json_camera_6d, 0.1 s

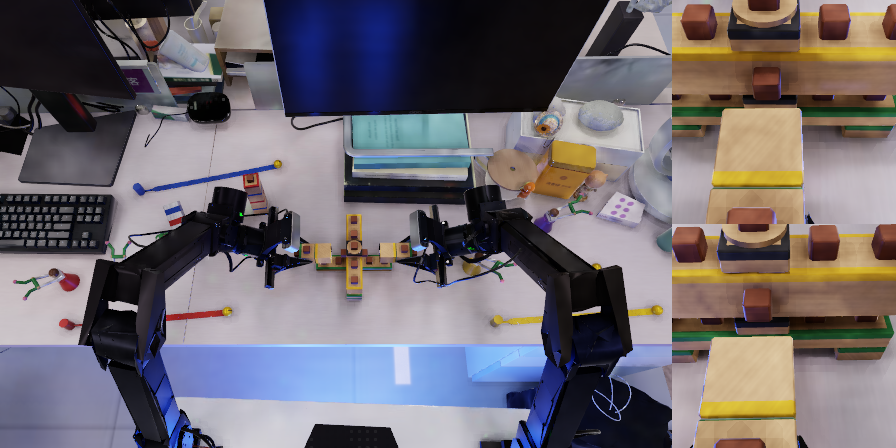R 133 58 944, -85 22 48, 0 -90 43, 31. L -60 60 949, 87 21 44, 0 90 -43, 31. Camera 945, -3 -43 -90
{"right": {"position": [0.133, 0.058, 0.944], "rotation": [-0.525, -0.368, -0.767, 0.005, -0.903, 0.430], "gripper": 0.031}, "left": {"position": [-0.060, 0.060, 0.949], "rotation": [0.489, -0.377, -0.787, 0.000, 0.902, -0.432], "gripper": 0.031}}

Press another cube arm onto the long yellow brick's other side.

{"right": {"position": [0.123, 0.058, 0.943], "rotation": [-0.526, -0.373, -0.765, 0.007, -0.901, 0.434], "gripper": 0.018}, "left": {"position": [-0.054, 0.059, 0.948], "rotation": [0.489, -0.374, -0.788, -0.003, 0.903, -0.430], "gripper": 0.019}}
